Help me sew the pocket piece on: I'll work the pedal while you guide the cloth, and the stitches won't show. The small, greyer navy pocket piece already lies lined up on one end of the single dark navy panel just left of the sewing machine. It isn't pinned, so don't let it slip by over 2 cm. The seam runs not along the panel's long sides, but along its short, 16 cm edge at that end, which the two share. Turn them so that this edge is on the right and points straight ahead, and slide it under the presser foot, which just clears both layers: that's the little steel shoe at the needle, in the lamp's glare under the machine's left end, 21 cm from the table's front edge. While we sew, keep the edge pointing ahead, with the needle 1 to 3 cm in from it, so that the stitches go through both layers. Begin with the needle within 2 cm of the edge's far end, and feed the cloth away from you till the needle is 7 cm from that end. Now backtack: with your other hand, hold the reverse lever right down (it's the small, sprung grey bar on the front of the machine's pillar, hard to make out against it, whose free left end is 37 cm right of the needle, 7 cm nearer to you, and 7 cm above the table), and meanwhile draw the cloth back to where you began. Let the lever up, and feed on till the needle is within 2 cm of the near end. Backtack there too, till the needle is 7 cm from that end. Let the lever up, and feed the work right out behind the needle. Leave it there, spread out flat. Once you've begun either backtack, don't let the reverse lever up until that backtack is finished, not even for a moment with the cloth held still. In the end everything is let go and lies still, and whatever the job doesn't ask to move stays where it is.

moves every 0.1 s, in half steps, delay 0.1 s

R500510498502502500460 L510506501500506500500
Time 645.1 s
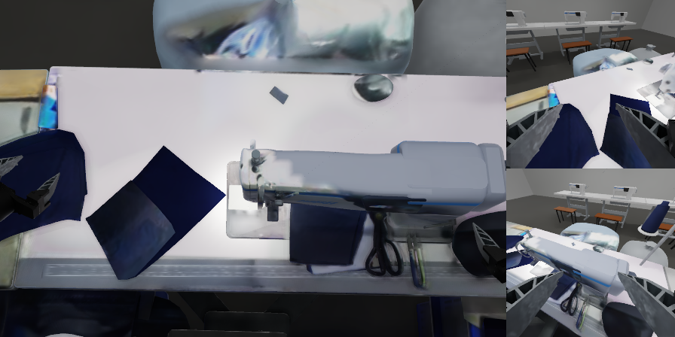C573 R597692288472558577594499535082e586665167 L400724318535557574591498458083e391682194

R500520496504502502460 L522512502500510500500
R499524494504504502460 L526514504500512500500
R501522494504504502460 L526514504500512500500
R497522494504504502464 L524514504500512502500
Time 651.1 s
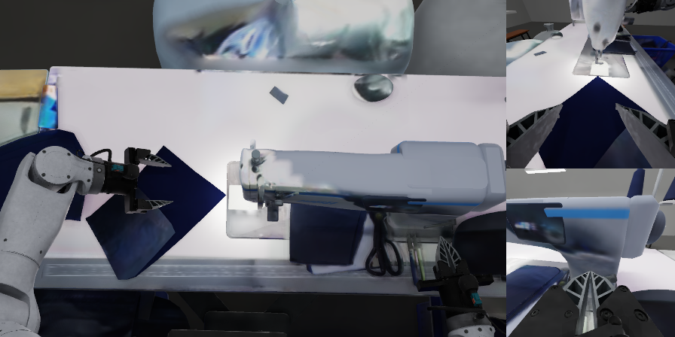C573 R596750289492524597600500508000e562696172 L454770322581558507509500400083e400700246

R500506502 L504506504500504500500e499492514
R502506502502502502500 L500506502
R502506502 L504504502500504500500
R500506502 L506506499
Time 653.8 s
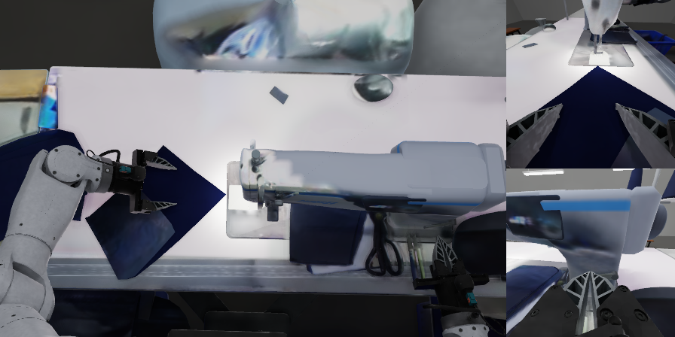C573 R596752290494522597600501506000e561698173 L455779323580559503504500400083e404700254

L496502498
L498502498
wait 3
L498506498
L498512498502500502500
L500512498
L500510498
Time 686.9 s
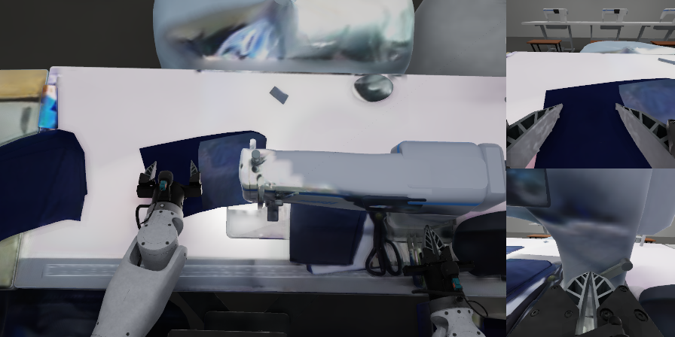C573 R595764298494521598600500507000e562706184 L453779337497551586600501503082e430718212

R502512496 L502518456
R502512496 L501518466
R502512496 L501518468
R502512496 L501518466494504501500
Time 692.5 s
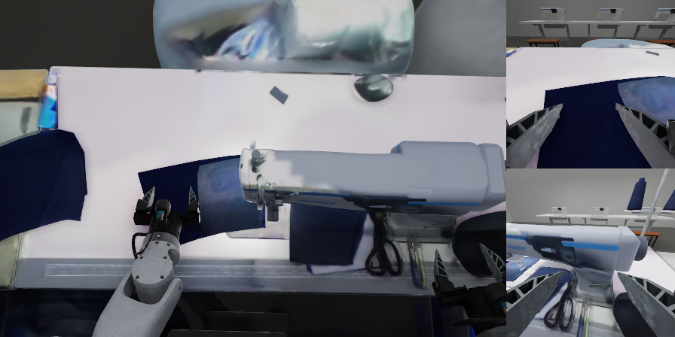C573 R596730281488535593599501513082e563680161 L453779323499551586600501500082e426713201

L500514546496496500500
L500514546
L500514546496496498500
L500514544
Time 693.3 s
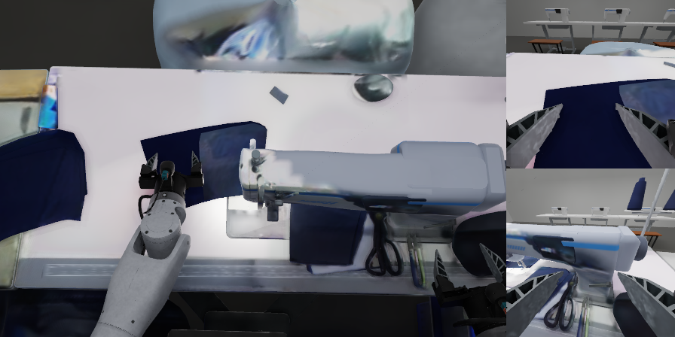C573 R596730281488535593599501513082e563680161 L454779345496551586600500505082e433719219

L492516545496496500500
L492516545494496501500
L492516543494496499500
L492516543496496498500
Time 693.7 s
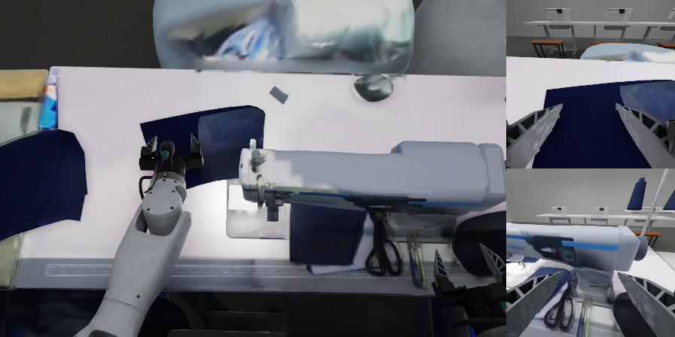C573 R596730281488535593599501513082e563680161 L452779356494551586600501507082e435720229

L493516533
L496516522
L497498510
L498482502
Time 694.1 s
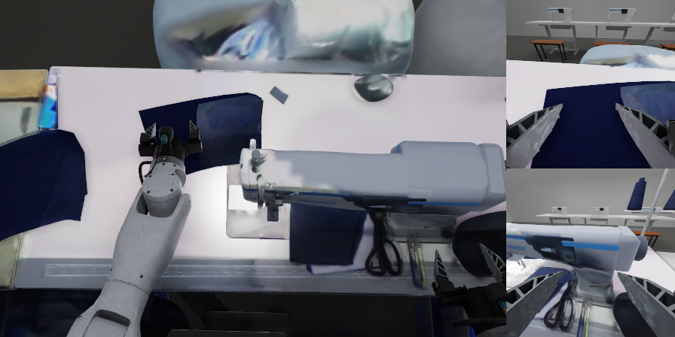C573 R596730281488535593599501513082e563680161 L451779363493552585600500508082e436719236

L493452495498502500500
L487428491500506500500
L476424480502508500500
L467430471502508500500
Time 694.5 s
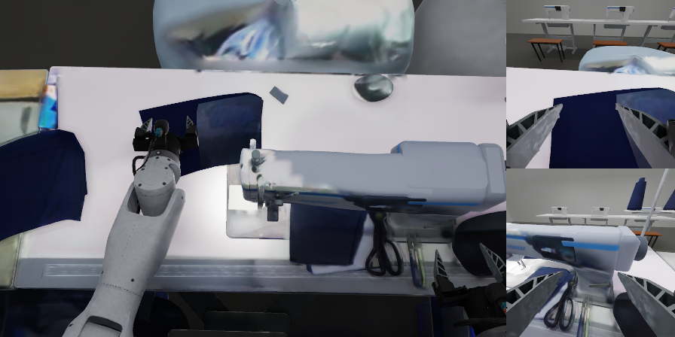C573 R596730281488535593599501513082e563680161 L450769362496553584600500505082e433719233

L458440462500510502500
L456444460500510502500
L450452457500508502500e459486448
L449456453502508500500e459482446
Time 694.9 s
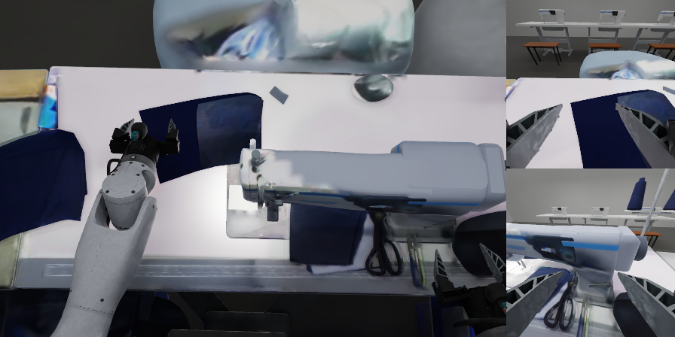C573 R596730281488535593599501513082e563680161 L443756355502553585600500498082e423717224

L465476469
L487494489
hold
hold
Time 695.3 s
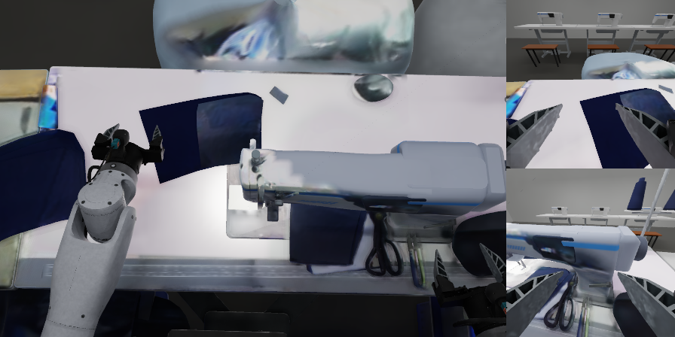C573 R596730281488535593599501513082e563680161 L437752350504552585600500495082e419715218

hold
hold
hold
hold
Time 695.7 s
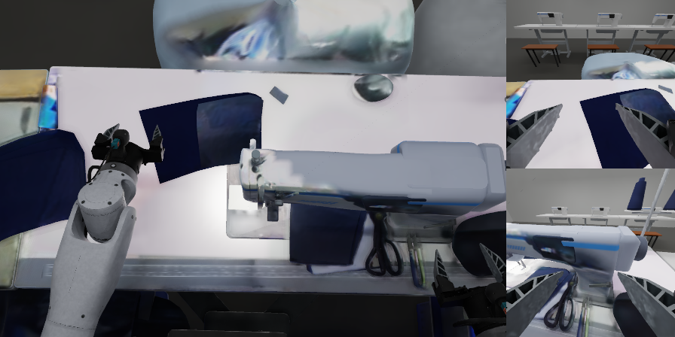C573 R596730281488535593599501513082e563680161 L438752350504552585600500495082e419715218

hold
hold
hold
hold
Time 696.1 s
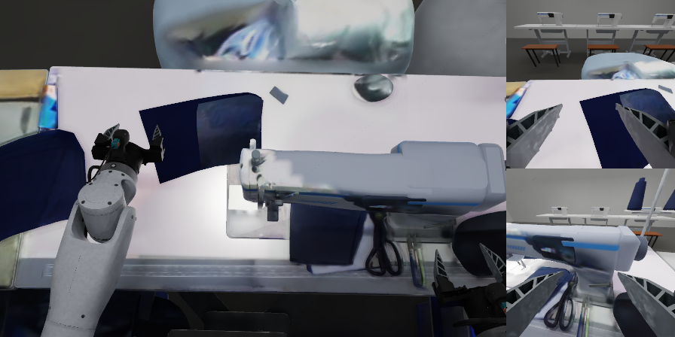C573 R596730281488535593599501513082e563680161 L438752350504552585600500495082e419715218

hold
hold
hold
hold
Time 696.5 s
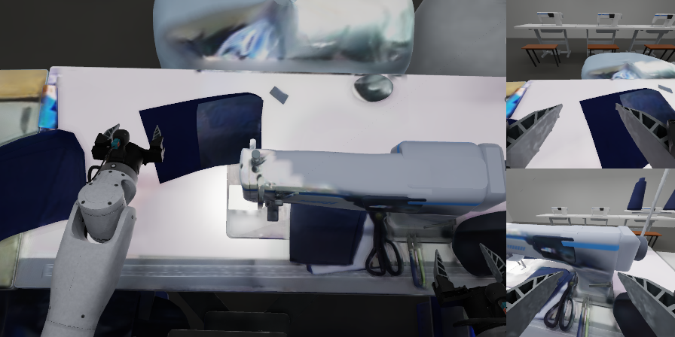C573 R596730281488535593599501513082e563680161 L438752350504552585600500495082e419715218

done
